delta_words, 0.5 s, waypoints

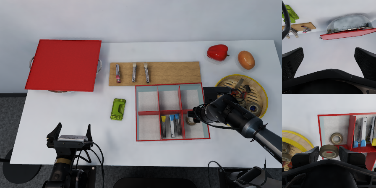R 197 745 214, 1 99 17, -100 1 1, 49. L -282 709 168, -1 37 93, -99 -12 4, 100. Camera 854, -5 92 38, 100 5 0

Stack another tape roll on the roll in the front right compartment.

R left 25 down 13 away 1 tipaway 3 ccw 2 close 42 L right 0 tipaway 0
